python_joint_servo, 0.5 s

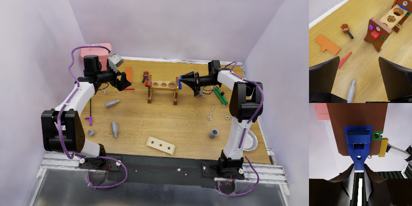R joints 5 121 90 -40 -72 110, 421 -93 179, 1 96 -28, -100 1 2, 22. L joints 3 81 59 -9 45 23, 389 216 201, 63 -68 -38, -73 -68 1, 87. Camera -171 36 843, 54 2 -84, 6 -100 2
right.servo_j([0.090, 2.111, 1.571, -0.706, -1.259, 1.921])
right.gripper.move(0.022)
left.servo_j([0.049, 1.414, 1.029, -0.163, 0.791, 0.401])
left.gripper.move(0.087)

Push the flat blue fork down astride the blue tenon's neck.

right.servo_j([0.084, 2.146, 1.525, -0.661, -1.213, 1.913])
right.gripper.move(0.000)
